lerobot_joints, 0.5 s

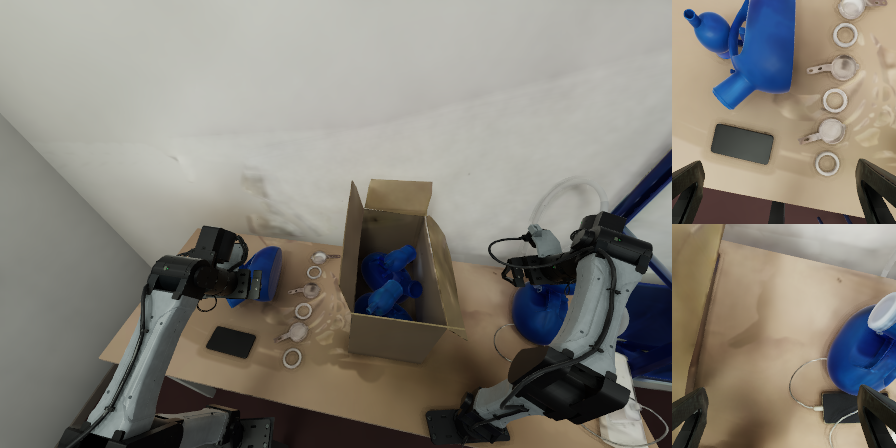R joints -40 91 109 -89 -17 -38, 275 -472 304, 44 2 -90, 2 -100 -1, 98. L joints -13 79 97 -84 -6 -8, 281 266 302, 43 1 -90, -4 -100 -3, 98. Camera -69 9 880, 69 0 -72, -4 -100 -3
{"right_j1.pos": -39.5, "right_j2.pos": 90.8, "right_j3.pos": 109.3, "right_j4.pos": -88.8, "right_j5.pos": -16.9, "right_j6.pos": -37.8, "right_grip.pos": 100, "left_j1.pos": -12.8, "left_j2.pos": 78.9, "left_j3.pos": 97.5, "left_j4.pos": -83.7, "left_j5.pos": -6.3, "left_j6.pos": -8.3, "left_grip.pos": 100}

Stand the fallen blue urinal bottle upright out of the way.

{"right_j1.pos": -39.5, "right_j2.pos": 90.8, "right_j3.pos": 109.3, "right_j4.pos": -88.8, "right_j5.pos": -16.9, "right_j6.pos": -37.8, "right_grip.pos": 100, "left_j1.pos": 8.4, "left_j2.pos": 98.6, "left_j3.pos": 96.8, "left_j4.pos": -78.1, "left_j5.pos": 8.0, "left_j6.pos": 44.7, "left_grip.pos": 100}
